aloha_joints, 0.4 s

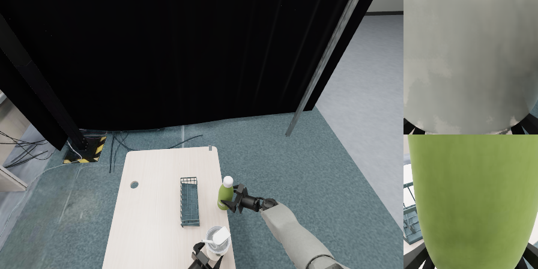R joints -16 -11 25 39 -5 26 45, 575 -62 149, 44 84 -32, 88 -47 -1, 71. L joints -12 11 -29 -58 3 -42 15, 357 1 117, 72 -68 -11, -69 -73 1, 80. Torso joints -92. Base. Camera 158 59 1069, 66 0 -75, 0 -100 0
[-0.212, 0.186, -0.500, -1.005, 0.052, -0.727, 0.268, 0.89, -0.274, -0.200, 0.433, 0.681, -0.089, 0.457, 0.788, 0.78, -0.092, 0.000, 0.000, 0.000]

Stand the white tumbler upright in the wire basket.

[-0.271, 0.214, -0.452, -1.227, 0.057, -0.557, 0.192, 0.44, -0.274, -0.200, 0.433, 0.681, -0.089, 0.457, 0.788, 0.33, -0.092, 0.000, 0.000, 0.000]
